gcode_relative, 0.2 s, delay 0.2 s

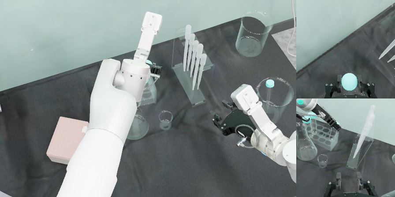R 482 -127 163, 86 24 -46, 36 -91 19, 34. L 698 1 126, 62 -32 -71, -55 -83 -10, 33. Camera 58 201 1048, 50 -16 -85, -31 -95 0

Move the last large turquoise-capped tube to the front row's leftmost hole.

T1 G91 G1 X0.0 Y0.0 Z0.0 A0.0 B0.0 C0.0 S34.3
T2 G91 G1 X0.1 Y-1.7 Z9.3 A0.1 B0.3 C0.1 S0.0
